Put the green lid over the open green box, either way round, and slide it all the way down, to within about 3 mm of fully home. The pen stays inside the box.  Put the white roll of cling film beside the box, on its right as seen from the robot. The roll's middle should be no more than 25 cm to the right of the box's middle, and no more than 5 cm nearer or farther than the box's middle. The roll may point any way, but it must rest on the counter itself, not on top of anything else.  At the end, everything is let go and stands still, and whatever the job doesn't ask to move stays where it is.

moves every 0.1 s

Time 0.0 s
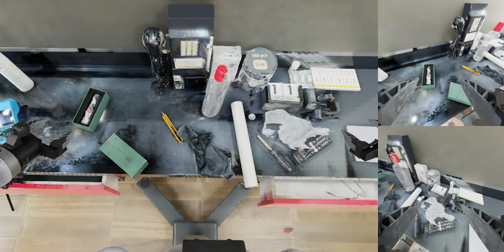C570 R610663309472555578594499535082e620654187 L408667312531559574592499462083e395644188

L503503499500504502500
L505506499499508503500
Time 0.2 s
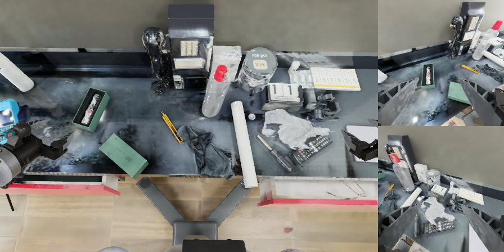C570 R610663309472555578594499535082e620654187 L409668311533560573591500458083e395644189

L509511498498513505500
L511514498498516507500
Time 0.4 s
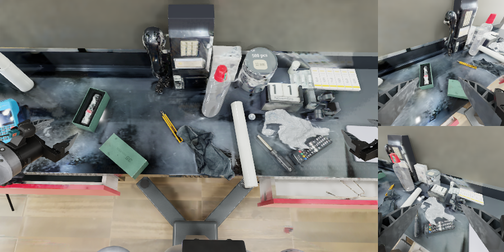C570 R610663309472555578594499535082e620654187 L411670311538562568586504449083e394643191

L513516497498517507500
L513515497498518507500
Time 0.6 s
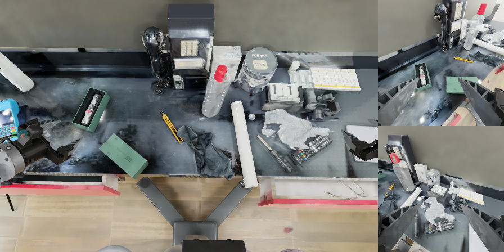C570 R610663309472555578594499535082e620654187 L414674310543565562578507438083e393642193

L513515497498518507500
L513515498498518507500
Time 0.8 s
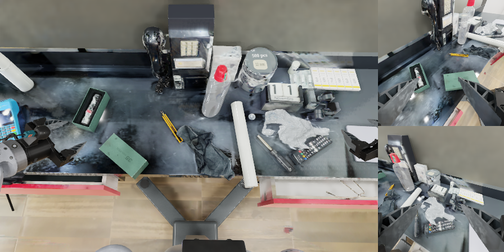C570 R610663309472555578594499535082e620654187 L416677309547569556569511429083e392642197

L513516498498518507500
L513515498498518507500
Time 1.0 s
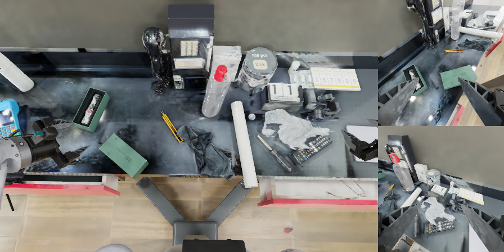C570 R610663309472555578594499535082e620654187 L419680308550572548559513420083e391643201

L513515497497518507500
L513515498498518507500
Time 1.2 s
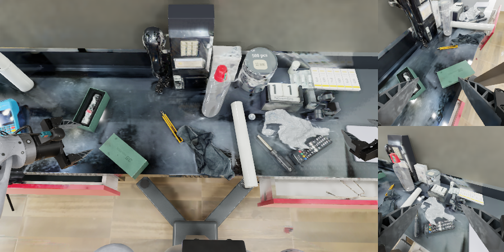C570 R610663309472555578594499535082e620654187 L421683307552575540547515413083e389643205

L513515498498518507500
L514515497498519507500
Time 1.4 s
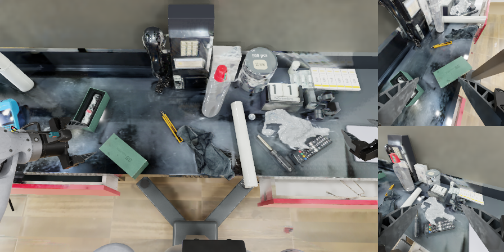C570 R610663309472555578594499535082e620654187 L423685307552578535538515409083e389644208

L514515498498519507500
L514515498498518507500
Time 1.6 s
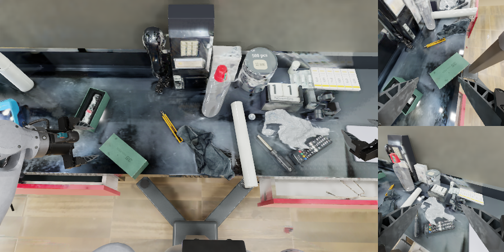C570 R610663309472555578594499535082e620654187 L426689306551582524521516403083e388647214

L514515498498518507500
L514515497498519507500
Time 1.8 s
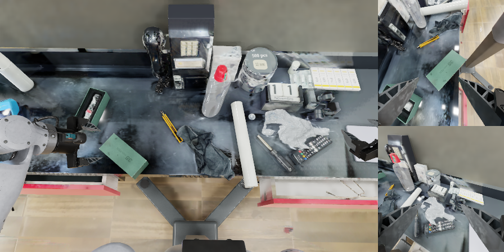C570 R610663309472555578594499535082e620654187 L428692305549585516507515401083e387649219

L514514497498519507500
L514514498498518507500
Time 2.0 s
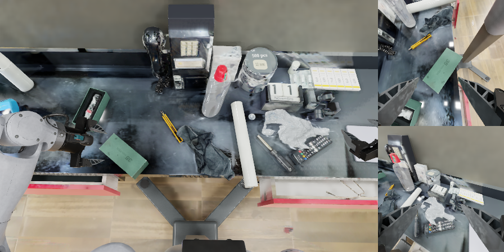C570 R610663309472555578594499535082e620654187 L431696304546588509493514401083e387651224

L515515498500517506500
L510508499499511503500
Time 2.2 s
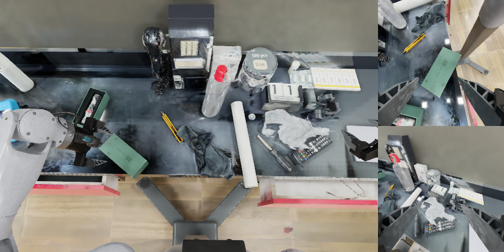C570 R610663309472555578594499535082e620654187 L433698304544590505483514402083e387653227

L510510497501511503500
L505507499499508503500
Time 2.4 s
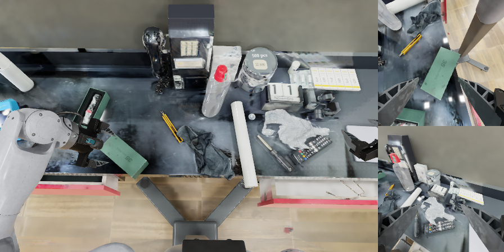C570 R610663309472555578594499535082e620654187 L435700303542591503476514404083e387654228

L503502499496505502500
L504503499496510505500e503479517
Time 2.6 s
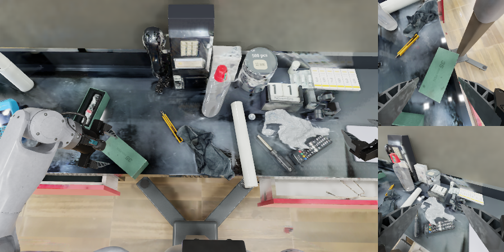C570 R610663309472555578594499535082e620654187 L436701303542591500474513404083e387653229

L509507499496517508500e505475525
L506506499497515508500e504476521
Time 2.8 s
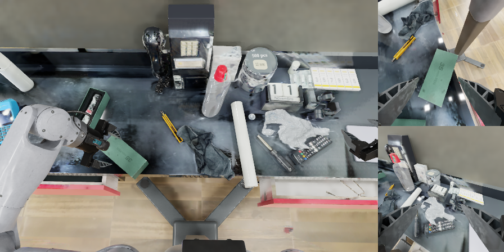C570 R610663309472555578594499535082e620654187 L438703302540592495466510406083e388651233

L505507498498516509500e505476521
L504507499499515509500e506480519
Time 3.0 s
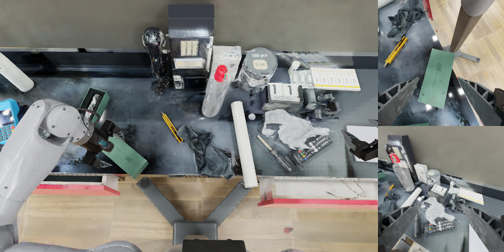C570 R610663309472555578594499535082e620654187 L438705302533594490456506411083e389647236

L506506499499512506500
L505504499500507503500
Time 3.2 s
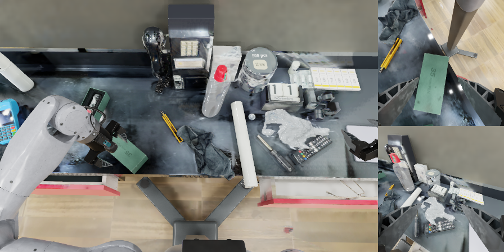C570 R610663309472555578594499535082e620654187 L440705302529595488449505414083e390645239

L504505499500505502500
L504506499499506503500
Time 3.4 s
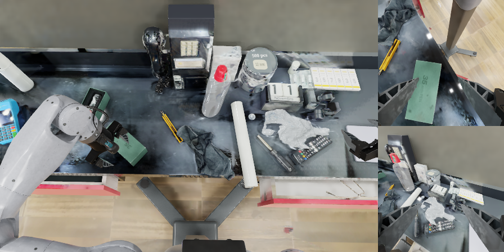C570 R610663309472555578594499535082e620654187 L440706302528595487446504416083e390644240

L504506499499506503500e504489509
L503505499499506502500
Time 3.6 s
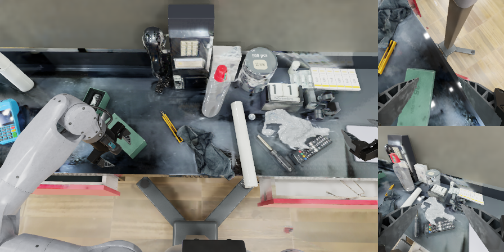C570 R610663309472555578594499535082e620654187 L441708301525596485443502418083e391642242

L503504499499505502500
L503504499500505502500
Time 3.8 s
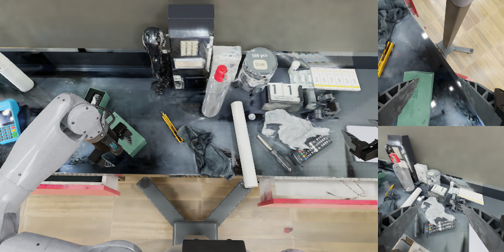C570 R610663309472555578594499535082e620654187 L442708301524596484440501420083e392641243

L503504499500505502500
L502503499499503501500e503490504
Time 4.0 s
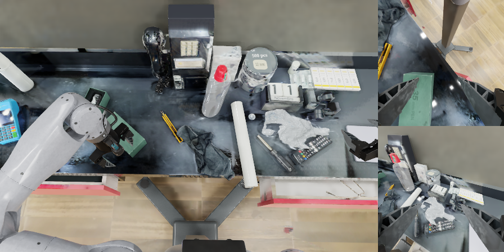C570 R610663309472555578594499535082e620654187 L442709301522596483438500422083e392640244

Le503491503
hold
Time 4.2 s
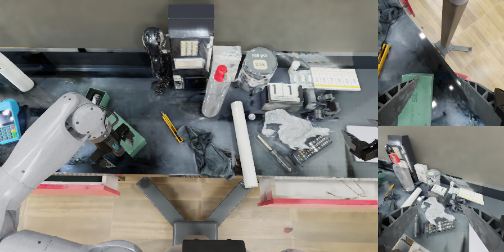C570 R610663309472555578594499535082e620654187 L442709301522596482437500422083e393639244

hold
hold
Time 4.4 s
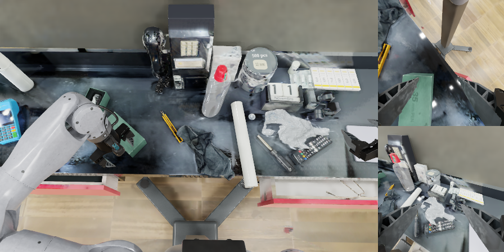C570 R610663309472555578594499535082e620654187 L442709301522596482437500422083e393638244

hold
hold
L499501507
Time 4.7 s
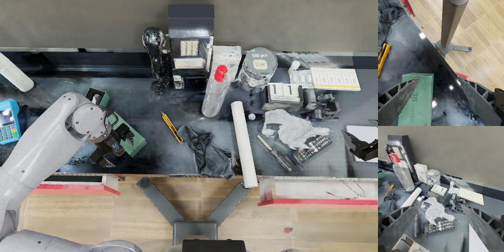C570 R610663309472555578594499535082e620654187 L442709301522596482437500422083e393638245

L499502513500501499500
L498504521499502499500
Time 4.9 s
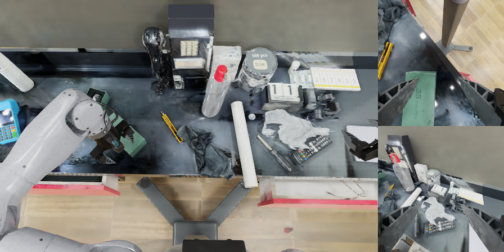C570 R610663309472555578594499535082e620654187 L442710305523596482436501423083e394637248

L497505527498502498500e517483527
L496506531497502498500e521482531
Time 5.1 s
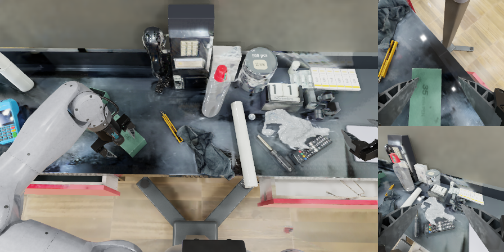C570 R610663309472555578594499535082e620654187 L442710310525595480435501424083e398634253

L493506531498502500500
L496504520
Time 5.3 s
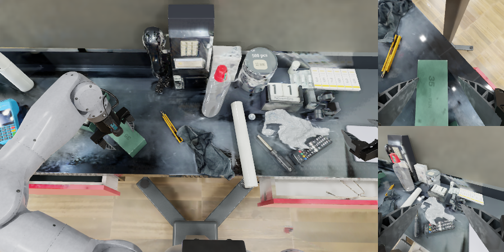C570 R610663309472555578594499535082e620654187 L441711316524595479434500425083e401632258

L498509514499501500500
L499512514498501499500e515494518
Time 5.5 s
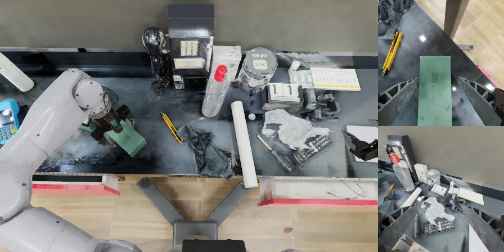C570 R610663309472555578594499535082e620654187 L441713319525594478433501426083e404632261

L499512513e516493517
L497512506
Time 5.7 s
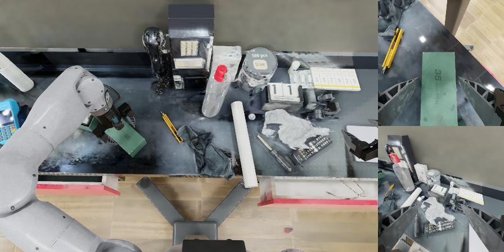C570 R610663309472555578594499535082e620654187 L441715321525594477433500426083e406631264

L499511502
L499512499
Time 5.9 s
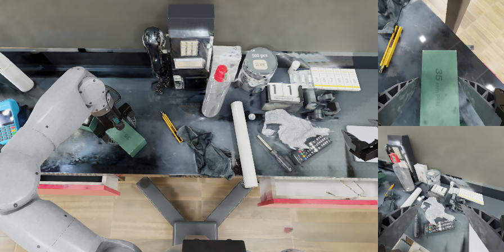C570 R610663309472555578594499535082e620654187 L441717321525594477433500426083e407631265

L499509499
L499508499e506493503
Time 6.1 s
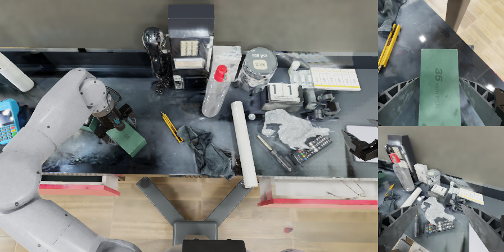C570 R610663309472555578594499535082e620654187 L441719321526594477433500426083e407631265

L499507499e507491504
L498505499
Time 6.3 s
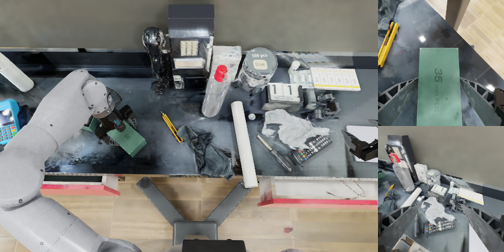C570 R610663309472555578594499535082e620654187 L441720321525594477433500426083e409630266

L499505500
L500505500
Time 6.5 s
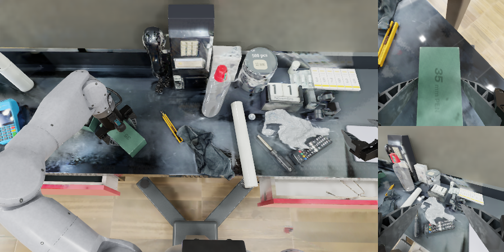C570 R610663309472555578594499535082e620654187 L441721321525594477433500426083e409630266

L499504499
L499502499500500500477
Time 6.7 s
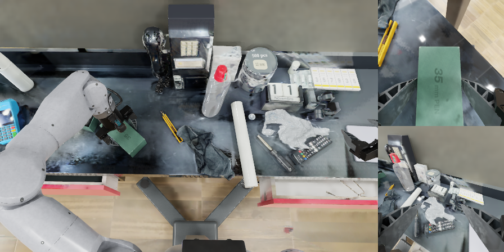C570 R610663309472555578594499535082e620654187 L441722321525594477433500426078e409630266

L499501499500500500477e503495501
L499501499500500500486e504495501
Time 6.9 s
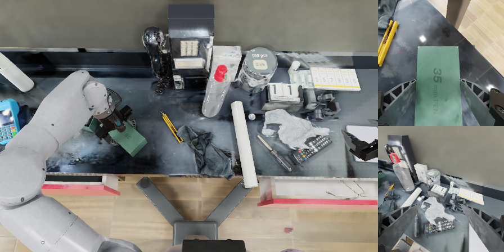C570 R610663309472555578594499535082e620654187 L441722321526594477433500426074e409629267

L499501499500501500486
L499501499500501500486
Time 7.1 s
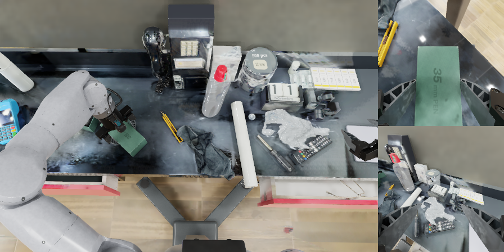C570 R610663309472555578594499535082e620654187 L441721321526594477433500426074e410629267

hold
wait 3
L499489499
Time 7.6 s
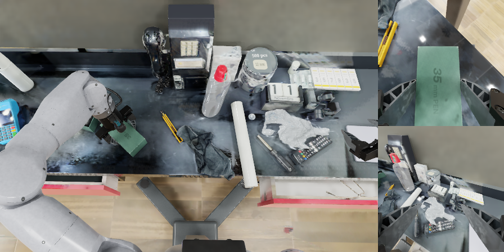C570 R610663309472555578594499535082e620654187 L440721321525594477432500426074e410628266

L499477499
L499457503
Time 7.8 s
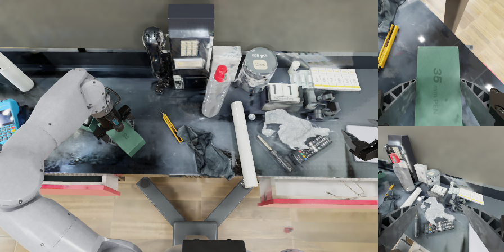C570 R610663309472555578594499535082e620654187 L440716320525594476432499426074e409627265

L497445504
L493459507502491499490e503481489
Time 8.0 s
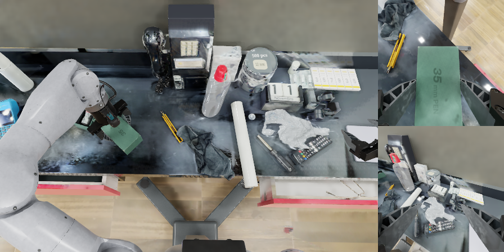C570 R610663309472555578594499535082e620654187 L439708320525594475432498427074e409624263

L490480508501483499490e501486491
L483494505499481500490
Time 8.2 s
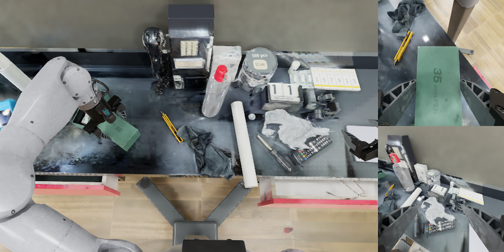C570 R610663309472555578594499535082e620654187 L436704321529594479444499417074e409621261

L483495507500481499490
L481497507500480498490
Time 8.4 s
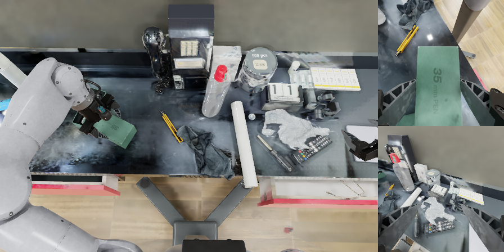C570 R610663309472555578594499535082e620654187 L433703322532593483456498410074e408622259

L481497506500479498490
L481498506500479498490e496496491
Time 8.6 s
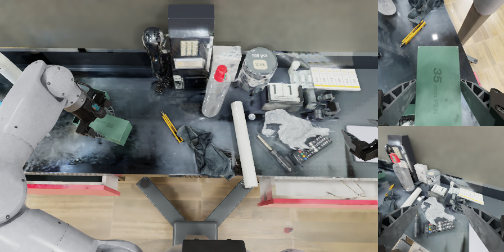C570 R610663309472555578594499535082e620654187 L429703323535593487470498405074e406622258

L481497507500480498490e498495492
L478497506500480499490
